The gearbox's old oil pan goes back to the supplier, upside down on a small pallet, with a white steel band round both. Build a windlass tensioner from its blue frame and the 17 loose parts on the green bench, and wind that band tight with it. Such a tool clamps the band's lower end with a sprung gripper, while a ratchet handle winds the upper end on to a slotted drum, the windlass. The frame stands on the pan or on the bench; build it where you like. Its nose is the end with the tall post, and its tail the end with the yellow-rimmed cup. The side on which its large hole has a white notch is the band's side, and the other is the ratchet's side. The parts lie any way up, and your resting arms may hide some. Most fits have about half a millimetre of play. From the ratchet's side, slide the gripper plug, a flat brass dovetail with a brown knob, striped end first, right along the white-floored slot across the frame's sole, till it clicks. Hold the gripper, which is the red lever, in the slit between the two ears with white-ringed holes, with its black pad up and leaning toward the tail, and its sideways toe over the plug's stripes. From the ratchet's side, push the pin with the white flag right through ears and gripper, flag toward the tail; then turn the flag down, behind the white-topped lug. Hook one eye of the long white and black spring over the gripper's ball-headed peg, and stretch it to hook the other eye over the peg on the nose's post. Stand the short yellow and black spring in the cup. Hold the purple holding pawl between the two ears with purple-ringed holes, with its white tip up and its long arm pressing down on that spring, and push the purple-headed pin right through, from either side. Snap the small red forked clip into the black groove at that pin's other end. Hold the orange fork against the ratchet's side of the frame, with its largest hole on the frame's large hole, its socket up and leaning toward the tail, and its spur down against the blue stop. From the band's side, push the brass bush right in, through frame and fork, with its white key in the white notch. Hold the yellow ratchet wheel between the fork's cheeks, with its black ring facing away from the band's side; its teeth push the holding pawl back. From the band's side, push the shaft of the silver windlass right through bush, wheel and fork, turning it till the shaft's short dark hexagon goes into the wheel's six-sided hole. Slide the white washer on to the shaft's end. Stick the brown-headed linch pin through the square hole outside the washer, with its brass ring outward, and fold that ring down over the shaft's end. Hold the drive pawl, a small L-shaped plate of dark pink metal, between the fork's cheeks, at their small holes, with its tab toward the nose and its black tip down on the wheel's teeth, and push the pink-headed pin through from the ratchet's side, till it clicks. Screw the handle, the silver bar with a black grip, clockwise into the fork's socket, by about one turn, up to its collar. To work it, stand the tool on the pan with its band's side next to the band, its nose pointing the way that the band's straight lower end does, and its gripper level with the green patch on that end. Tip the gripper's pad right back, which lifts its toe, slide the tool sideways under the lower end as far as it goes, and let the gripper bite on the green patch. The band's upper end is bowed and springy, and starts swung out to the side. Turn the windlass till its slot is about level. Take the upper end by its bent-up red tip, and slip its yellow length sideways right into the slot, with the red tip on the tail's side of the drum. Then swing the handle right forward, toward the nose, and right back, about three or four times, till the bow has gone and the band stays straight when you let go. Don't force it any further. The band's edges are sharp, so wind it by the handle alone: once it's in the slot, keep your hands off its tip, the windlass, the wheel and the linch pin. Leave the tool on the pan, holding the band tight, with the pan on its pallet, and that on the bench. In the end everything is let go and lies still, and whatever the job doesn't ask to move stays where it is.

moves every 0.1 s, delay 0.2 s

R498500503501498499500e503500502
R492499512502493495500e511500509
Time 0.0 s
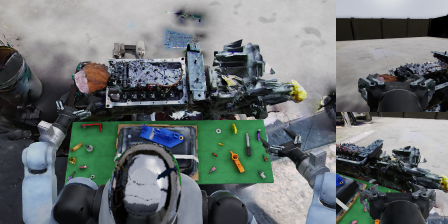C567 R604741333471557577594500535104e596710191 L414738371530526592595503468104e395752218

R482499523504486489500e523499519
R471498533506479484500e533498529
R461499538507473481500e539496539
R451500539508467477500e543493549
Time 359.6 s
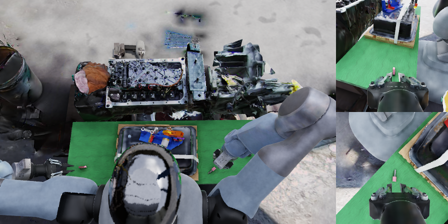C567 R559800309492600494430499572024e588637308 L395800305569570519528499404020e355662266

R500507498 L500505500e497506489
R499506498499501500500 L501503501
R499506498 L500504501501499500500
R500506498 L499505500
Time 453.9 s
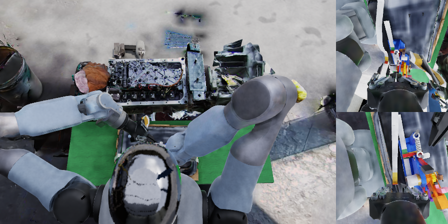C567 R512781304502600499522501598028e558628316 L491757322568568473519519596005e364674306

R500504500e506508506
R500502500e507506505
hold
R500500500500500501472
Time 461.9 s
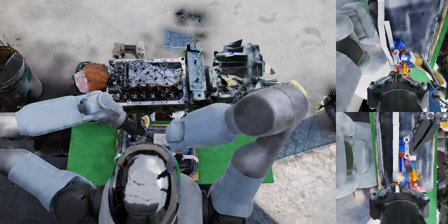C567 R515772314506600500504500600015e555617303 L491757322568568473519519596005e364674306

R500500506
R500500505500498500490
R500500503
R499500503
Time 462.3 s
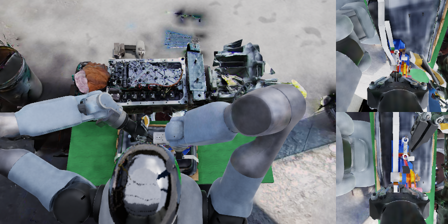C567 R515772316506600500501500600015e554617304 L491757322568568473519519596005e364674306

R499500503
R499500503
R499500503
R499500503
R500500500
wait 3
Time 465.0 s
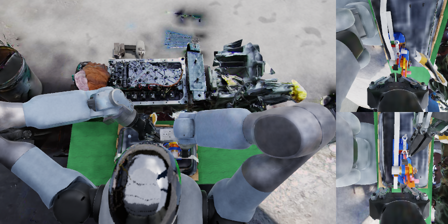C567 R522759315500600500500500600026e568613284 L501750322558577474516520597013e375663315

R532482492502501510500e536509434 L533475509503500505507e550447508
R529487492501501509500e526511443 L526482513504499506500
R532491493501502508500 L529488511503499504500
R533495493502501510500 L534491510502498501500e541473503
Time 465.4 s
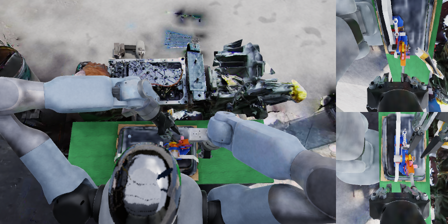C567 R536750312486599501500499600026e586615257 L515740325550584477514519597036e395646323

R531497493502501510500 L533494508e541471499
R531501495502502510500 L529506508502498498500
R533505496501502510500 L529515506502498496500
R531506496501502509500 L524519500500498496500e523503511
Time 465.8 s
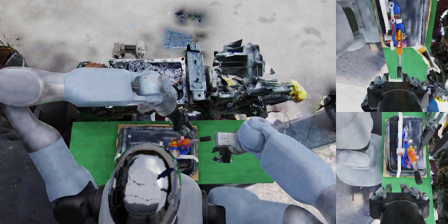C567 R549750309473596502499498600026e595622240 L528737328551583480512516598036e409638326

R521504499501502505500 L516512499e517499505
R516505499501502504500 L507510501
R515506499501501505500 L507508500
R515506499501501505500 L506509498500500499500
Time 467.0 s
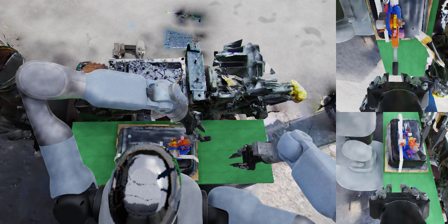C567 R564756305456590504501496600026e601630233 L538746328555581481512515598036e418641331

R504501501500501501500 L500504497
R503500501 L500501497
R502499502
hold
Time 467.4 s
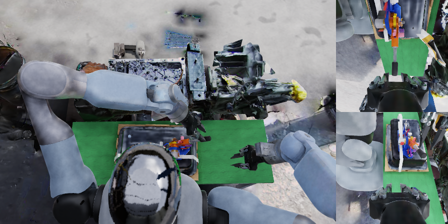C567 R566757305455589504502496600026e601631233 L539747328556581482511515598036e418642332

hold
hold
hold
hold
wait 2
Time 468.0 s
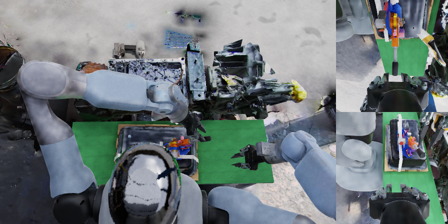C567 R566756305455589504502496600026e602631233 L539747328556581482511515598036e419643333

L503506500
L505510499
L507511498
L506509500
L504507501e502510507
L503506501e501511507
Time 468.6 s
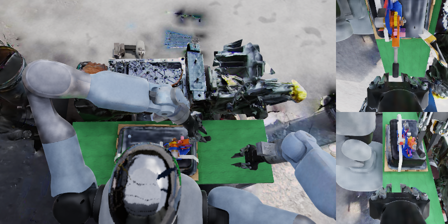C567 R566756306455589504502496600026e602631233 L541751327556581482511515598036e420644334

L505505500
L505505500
L505506499
L504503500
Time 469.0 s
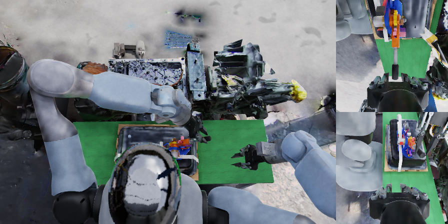C567 R566756306455589504502496600026e602631233 L542753327556581482511515598036e421647336

L502501501e500505503
L501500502500500500464e499504502
L501499501500500500464
L501499502500500500475
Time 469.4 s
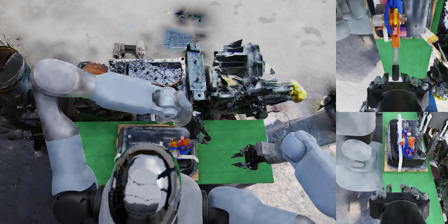C567 R566756306455589504502496600026e602631233 L543754326556581482511515598025e422648337

L501499501500500500482
L501499501500500500482
L501499501500500500482
L501499501
L501499501
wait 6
L488485501501502496490
L476471500503503493490
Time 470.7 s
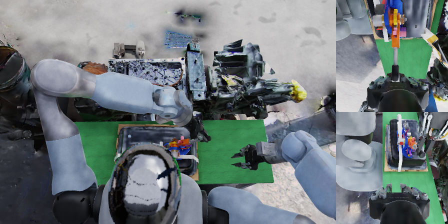C567 R566756306455589504502496600026e602631233 L543754327556581481511515598020e419648336

L467469501503502492490
L466474500503502493490
L465480501503502493490
L465485500504502494490
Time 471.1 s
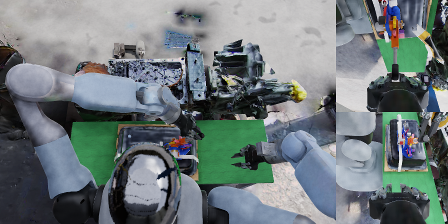C567 R566756306455589504502496600026e602631233 L532743327563576482516510598020e405647330

L475492500502500496490
L474495500502500496490
L467495500503501495490
L472497501502500496490
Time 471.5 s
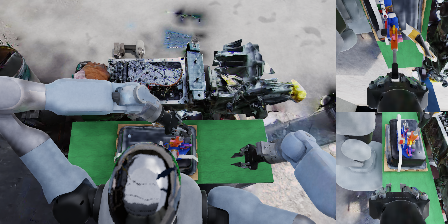C567 R566756306455589504502496600026e602631233 L521738327568571484519504598020e388649320

L473501500502499496490
L467503500503499495490
L473504500502499496490
L473507500502499496490
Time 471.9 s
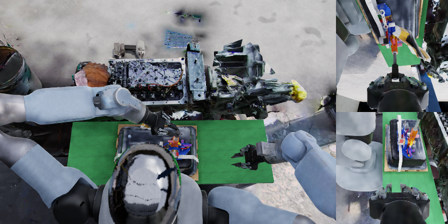C567 R566756306455589504502496600026e602631233 L509736327574566486519499598020e374655310

L467510500503499495490
L474509501501498496490
L476512501501498496490
L470516500502499495490
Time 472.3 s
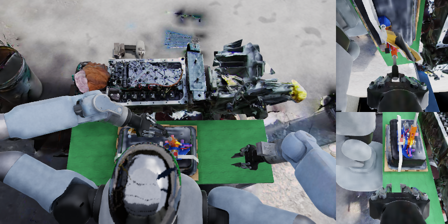C567 R566756306455589504502496600026e602631233 L499738327578562489518494598020e362664297

L476515500501498497490
L490508500
L498503499
L512497498498500503490
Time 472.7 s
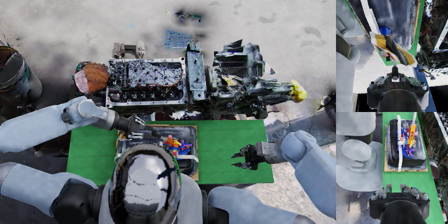C567 R566756306455589504502496600026e602631233 L491742328581558492516491598020e357671290

L525490498497501506490
L522492497499502505490
L523495497499502505490
L530494497497501506490
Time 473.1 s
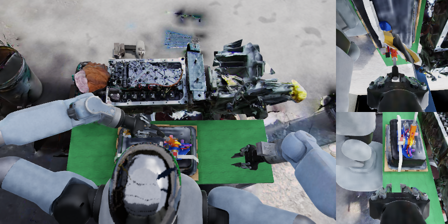C567 R566756306455589504502496600026e602631233 L497739328578562490517494598020e363664297

L524496497498502505490
L525500497498501504490
L531501498497500505490
L525502497498501505490
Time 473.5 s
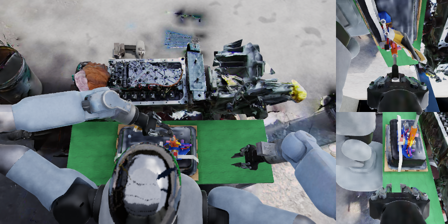C567 R566756306455589504502496600026e602631233 L508737328574566487518499598020e373655309

L524505498498500505490
L530508498497499506490
L524507498498501505490
L523510498498500505490
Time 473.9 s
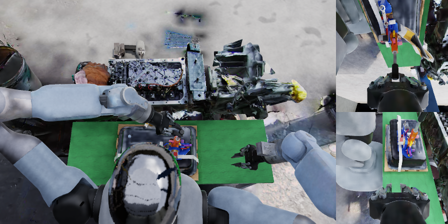C567 R566756306455589504502496600026e602631233 L520738327569571485517504598020e386649319

L529514499497499506490
L523512498498500504490
L521515499498499504490
L525520499497498506490
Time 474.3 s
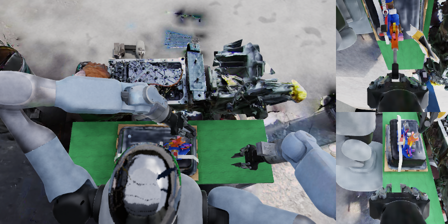C567 R566756306455589504502496600026e602631233 L530741327564575482517508598020e401646328

L521518498498499505490
L518520499498498504490
L521525499498497506490
L517521498498499505490
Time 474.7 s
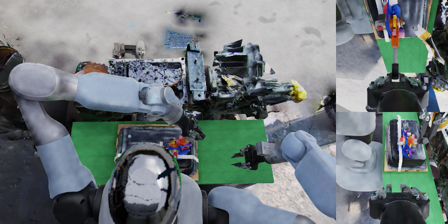C567 R566756306455589504502496600026e602631233 L538748327560578482513512598020e414647334

L506510499
L500503500
L488490500501501497490
L476477501502502494490
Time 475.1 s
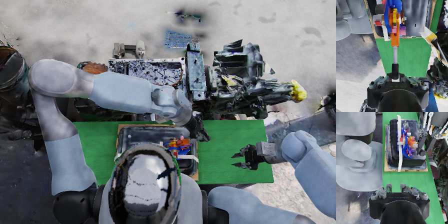C567 R566756306455589504502496600026e602631233 L543752327557580481512514598020e418648336

L467473501503502493490
L465477500503502494490
L464482500503502494490
L464486500503501494490
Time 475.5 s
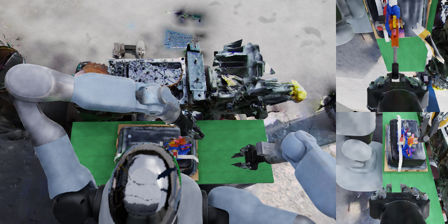C567 R566756306455589504502496600026e602631233 L532742327563575482516510598020e404647330

L474493500502500496490
L473496500502500496490
L467496500503501495490
L472498501502500497490
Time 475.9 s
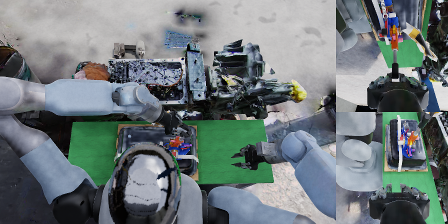C567 R566756306455589504502496600026e602631233 L521737327569571484519504598020e388649320

L473502500502500497490
L467504500503500495490
L472504501502499496490
L473508500502498497490
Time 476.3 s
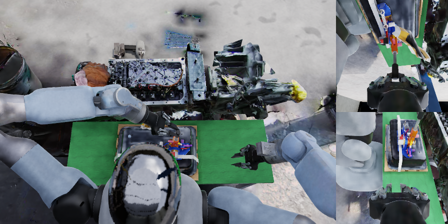C567 R566756306455589504502496600026e602631233 L509736327574566486520499598020e375654310

L467511500503499495490
L473510501501498496490
L475513501501498497490
L470517500503499496490
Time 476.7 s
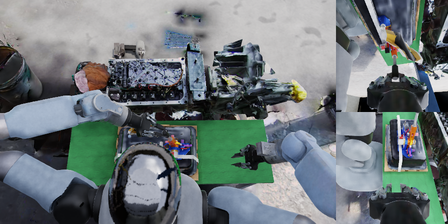C567 R566756306455589504502496600026e602631233 L499738327578561489518495598020e362664297

L476515500501498496490
L489509499
L497504499
L512497498498500503490
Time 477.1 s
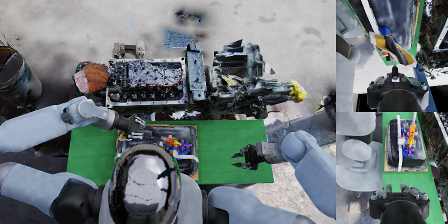C567 R566756306455589504502496600026e602631233 L491742328581558492516491598020e357671290

L526491498497501506490
L522492497499502506490
L523495497499502506490
L530495498497501506490
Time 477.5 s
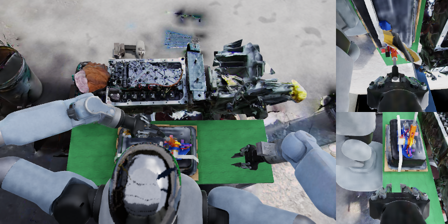C567 R566756306455589504502496600026e602631233 L498739328578562490518494598020e362664297

L524497497498501504490
L524500498498501505490
L531501498497500506490
L525502497498501505490
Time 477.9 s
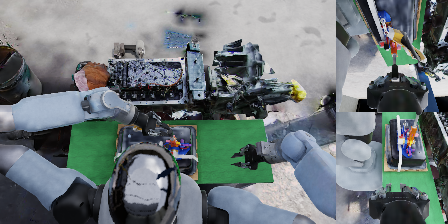C567 R566756306455589504502496600026e602631233 L508737328574566487518499598020e373655309

L524505498498501504490
L530508498497500506490
L524507498498500505490
L524510498498499505490
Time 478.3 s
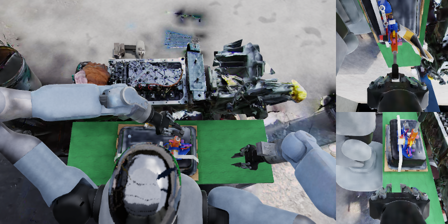C567 R566756306455589504502496600026e602631233 L520738327569571484518504598020e386649319

L529514499497498505490
L523512498498500504490
L520514499498500504490
L521517499497499505490
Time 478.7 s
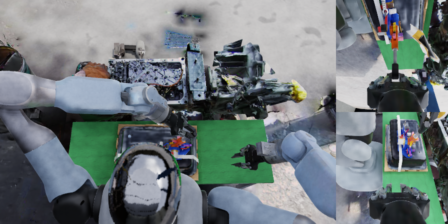C567 R566756306455589504502496600026e602631233 L530741327564575483517508598020e401646328

L520517498498499505490
L511511499499499503490
L508510499499499502490
L508511500499499502490
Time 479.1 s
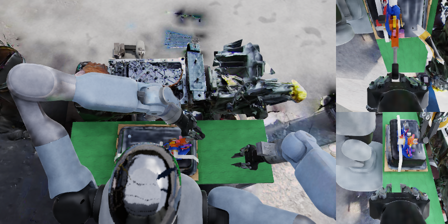C567 R566756306455589504502496600026e602631233 L537746327560578482515511598020e411646333

L508511499499499502490
L506510499499499502490
L505509499
L504508499499500502490
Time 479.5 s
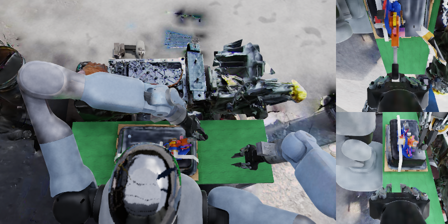C567 R566756306455589504502496600026e602631233 L540750327559579482513513598020e416647335

L504508499
L504507499499499502490
L504506500
L502504499e502506504
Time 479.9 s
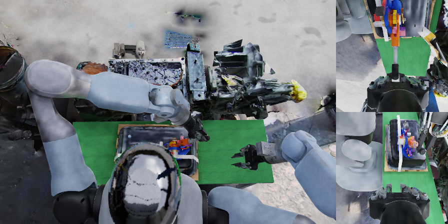C567 R566756306455589504502496600026e602631233 L542752327557580481512514598020e420648336

L501503499e499506503
hold
hold
hold
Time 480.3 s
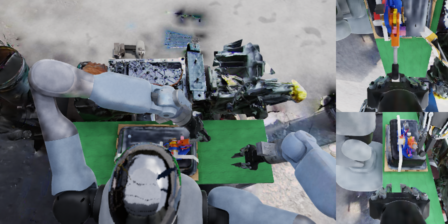C567 R566756306455589504502496600026e602631233 L543753327557580481512515598020e420649337

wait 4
L490491500501501498490
L482481501502502496490
L475477501502502495490
L474479500502502495490
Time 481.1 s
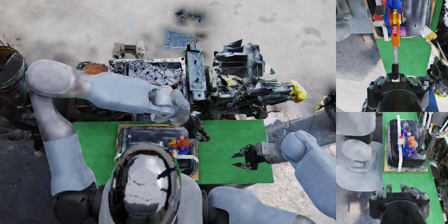C567 R566756306455589504502496600026e602631233 L540749327559579481513513598020e415649335

L472482501503501495490
L471484500503501495490
L469487500503501495490
L468489500503501495490
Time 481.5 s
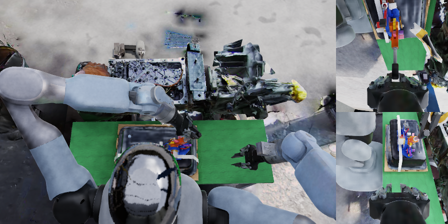C567 R566756306455589504502496600026e602631233 L529741327565574483517508598020e399648328

L467492500503501495490
L467495501503501496490
L467498501502500496490
L467500501502499495490
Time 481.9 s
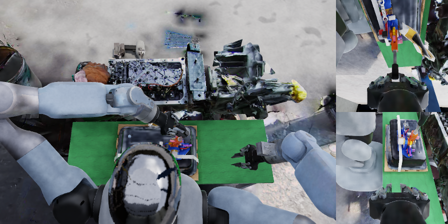C567 R566756306455589504502496600026e602631233 L517737327570569485519502598020e383652317

L466504501503499495490
L466506500503499495490
L469509501502499496490
L475510501501499497490
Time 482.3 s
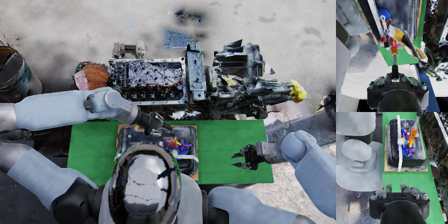C567 R566756306455589504502496600026e602631233 L504737327576564488519496598020e369659305

L480509501501499498490
L487507500
L490507500500499499490
L490507500
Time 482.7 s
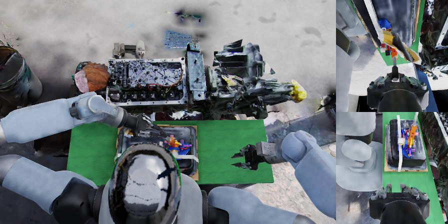C567 R566756306455589504502496600026e602631233 L497739328579561490517494598020e360667295

L489508500500499499490
L491508500
L491507500501499500490
L491507500
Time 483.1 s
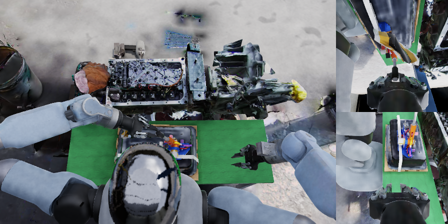C567 R566756306455589504502496600026e602631233 L494740328580559491517492598020e358670291

L491507500500500500490
L493506500
L496505500
L498504500
